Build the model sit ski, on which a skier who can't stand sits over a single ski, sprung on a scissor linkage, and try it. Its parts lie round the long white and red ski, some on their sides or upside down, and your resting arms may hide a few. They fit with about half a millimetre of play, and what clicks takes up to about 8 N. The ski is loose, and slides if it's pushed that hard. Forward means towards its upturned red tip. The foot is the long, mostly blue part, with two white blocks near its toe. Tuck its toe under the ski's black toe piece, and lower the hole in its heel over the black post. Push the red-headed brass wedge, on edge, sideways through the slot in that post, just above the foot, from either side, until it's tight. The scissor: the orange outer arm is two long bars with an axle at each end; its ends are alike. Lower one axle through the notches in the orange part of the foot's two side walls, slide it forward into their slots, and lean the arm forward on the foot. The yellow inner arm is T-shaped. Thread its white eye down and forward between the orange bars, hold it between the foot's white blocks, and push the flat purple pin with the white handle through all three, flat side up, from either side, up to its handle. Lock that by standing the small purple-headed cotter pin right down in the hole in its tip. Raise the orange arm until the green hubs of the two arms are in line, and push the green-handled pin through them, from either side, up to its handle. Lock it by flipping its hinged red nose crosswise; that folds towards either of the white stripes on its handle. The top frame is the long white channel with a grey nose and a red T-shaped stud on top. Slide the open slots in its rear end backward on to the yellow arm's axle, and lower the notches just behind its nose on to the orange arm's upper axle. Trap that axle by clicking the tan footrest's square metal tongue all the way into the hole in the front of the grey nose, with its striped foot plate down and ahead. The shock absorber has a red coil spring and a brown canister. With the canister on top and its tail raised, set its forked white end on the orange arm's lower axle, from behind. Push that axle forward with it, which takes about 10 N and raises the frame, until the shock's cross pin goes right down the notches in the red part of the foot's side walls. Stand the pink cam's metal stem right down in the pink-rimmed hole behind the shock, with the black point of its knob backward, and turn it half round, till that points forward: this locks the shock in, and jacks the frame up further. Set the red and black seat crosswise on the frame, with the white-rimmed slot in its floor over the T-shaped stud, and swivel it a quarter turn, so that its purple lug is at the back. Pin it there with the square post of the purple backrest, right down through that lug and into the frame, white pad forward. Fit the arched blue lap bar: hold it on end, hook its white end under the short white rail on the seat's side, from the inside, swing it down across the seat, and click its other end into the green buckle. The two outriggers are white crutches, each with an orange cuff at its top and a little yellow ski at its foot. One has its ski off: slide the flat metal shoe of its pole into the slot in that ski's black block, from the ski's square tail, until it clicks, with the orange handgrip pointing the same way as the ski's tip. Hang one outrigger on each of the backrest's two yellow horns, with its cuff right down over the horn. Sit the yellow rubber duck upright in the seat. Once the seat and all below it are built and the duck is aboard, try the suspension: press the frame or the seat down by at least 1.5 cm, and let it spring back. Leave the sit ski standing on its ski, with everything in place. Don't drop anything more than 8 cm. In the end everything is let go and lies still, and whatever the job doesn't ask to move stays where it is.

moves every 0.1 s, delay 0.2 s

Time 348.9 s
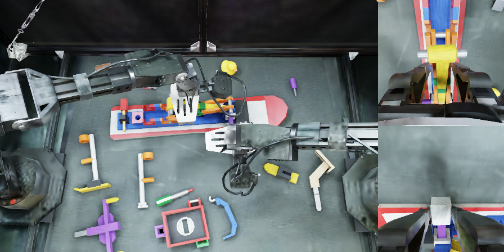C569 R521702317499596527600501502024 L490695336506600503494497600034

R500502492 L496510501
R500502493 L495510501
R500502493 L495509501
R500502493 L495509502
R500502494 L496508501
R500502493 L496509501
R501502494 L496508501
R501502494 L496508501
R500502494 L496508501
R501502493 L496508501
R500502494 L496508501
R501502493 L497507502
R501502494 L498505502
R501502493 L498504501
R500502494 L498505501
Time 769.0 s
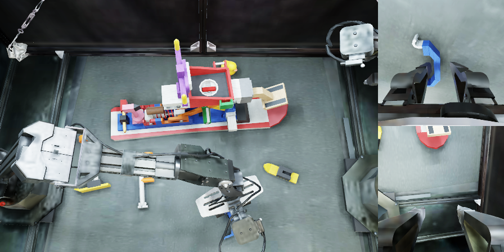C569 R584644335492598520495519402039 L519708272513597477592496538030

L497511499
L497512499
L497511499
L497511499
L497511499
L497511499
L497511499
L497511499
L497511499
L498509499
L498508499
L498507500
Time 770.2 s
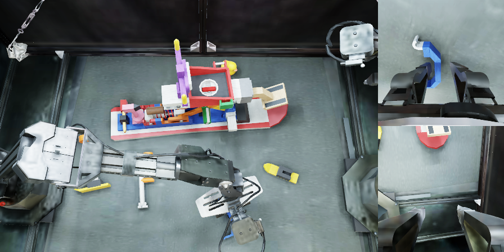C569 R584644335492598520495519402039 L518709272512597477592497538030

L498507499
L498507500
L499506499
L498507499
L499504500
L499504500
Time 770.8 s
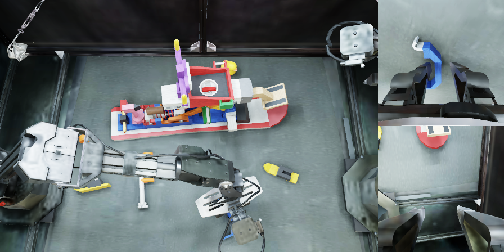C569 R584644335492598520495519402039 L518710272512597477593497538030

L499504499
L499503499
L499504499
L499504500
L499504499
L499503500
L499503500
L499504500
L499504500
L499504500
L499505500
L498506499
L498505499
L498505500
L499504500
L499503499
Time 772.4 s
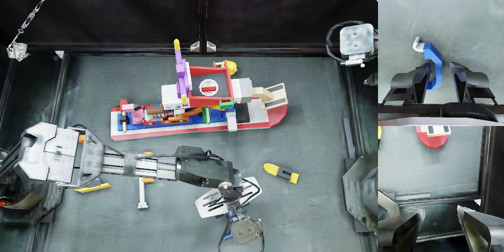C569 R584644335492598520495519402039 L518710272512597477592498538030

L499503500
L499503499
L499503499
hold
hold
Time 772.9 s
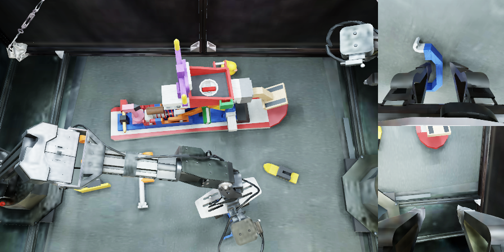C569 R584644335492598520495519402039 L518711272511597477593498538030

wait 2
L501498501
L501497501
L501497501
L502497501
L503497501
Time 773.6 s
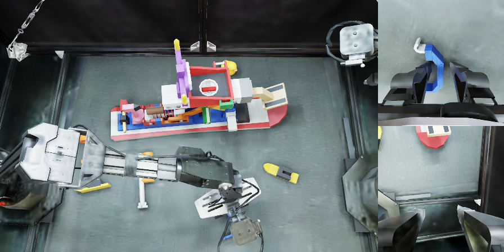C569 R584644335492598520495519402039 L517711272511597477593499538030

L503497501
L503497501
L503497502
L503497501
L503497501
L503497501
L503497501
L503497501
L503497501
L503497501
L503497501500500499469
L502497500500500499469
L502498500500500499483
L502499501500500500490
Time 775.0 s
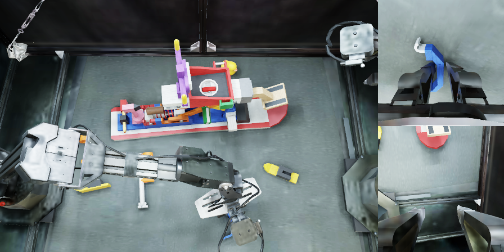C569 R584644335492598520495519402039 L517711271510597477593499538010

L502498500500500499490
L502499501500500499490
hold
hold
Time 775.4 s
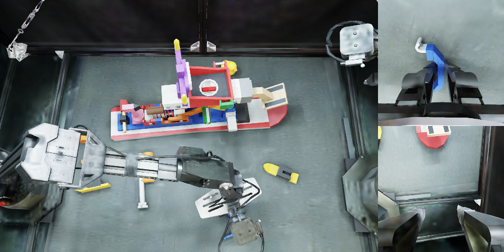C569 R584644335492598520495519402039 L518711271511597477593499538010

hold
L500498501
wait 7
L500498500
hold
R497502498499503501491 L500497500
R494504497497506503491 L500495500
R488507495493510505495 L501484500
R483510493490514507500 L501473500
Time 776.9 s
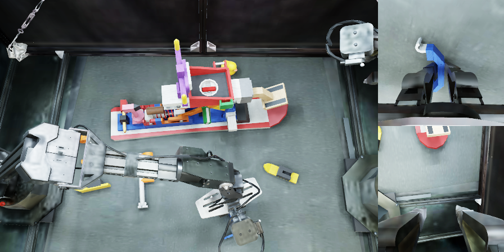C569 R584644335491598519490518402031 L518711271511597477593499538010

R483510492489515507500 L505459501498495496490
R483509492489513506500 L508452502497489492490
R487508493491510505500 L508455503496488491490
R485507493491512505500 L506467506495485490490
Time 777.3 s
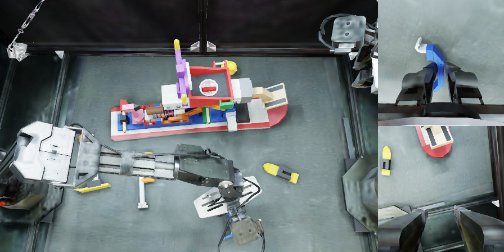C569 R579647332485598509472505404031 L518702271513596476591498542010

R484508492489515505500 L505477508494482489490
R482508490487516505500 L505481511493480488490
R481507490487516505500 L504482511493480488490
R480507489486516505500 L503484512493480489490
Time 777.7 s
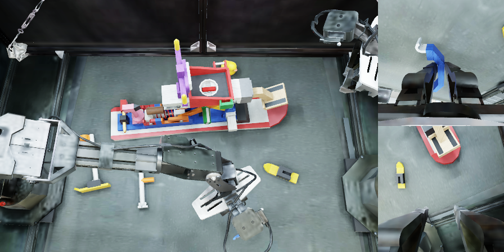C569 R574649330480598500455491411031 L519693272530592474581490558010

R481507489486516505500 L502485512493480489490
R481506488485516504500 L502486512493480488490
R481505489485516503500 L502487513493480488490
R482505489485515503500 L502486514492480488490
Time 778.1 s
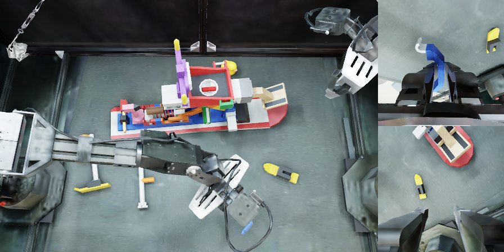C569 R568652327473596489437474426031 L520688274547585476564486576010

R481504489485515503500 L502486515492480488490
R482503489485515502500 L502486515492480488490
R483503489484515501500 L502486515493480488490
R483503489484514501500 L501487515492481487490
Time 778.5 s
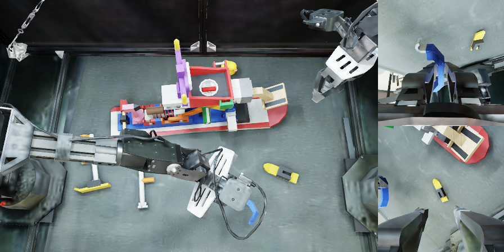C569 R562653325467592479425460448031 L521684277564575481542487590010

R483502489484514501500 L501486514493482487490
R484502489484514500500 L500487513492482487490
R484501489484514499500 L500486512492482487490
R485501491485513499500 L500488510493484487490
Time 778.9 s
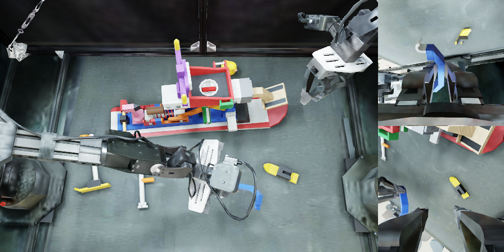C569 R556653322461586469417452472031 L521679283578563491518492598010

R487501491487510499500 L500489507495487489490
R489500492489508500500 L500491505496489491490
R493500494493504500500 L499495503497493495490
R494500494494504500500 L499497503497494496490
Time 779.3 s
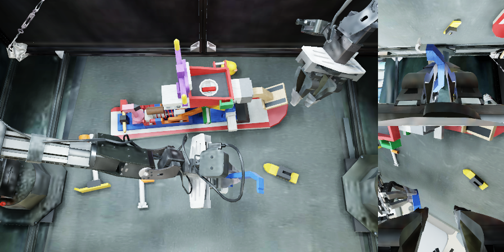C569 R552654320456581461413450494031 L521675287586551501500499600010

R494500494493505499500 L500496503497494495490
R493500493492506499500 L500495505497493493490
R492500494492506499500 L500494504498493493490
R494499494494503500500 L500496501499495495490
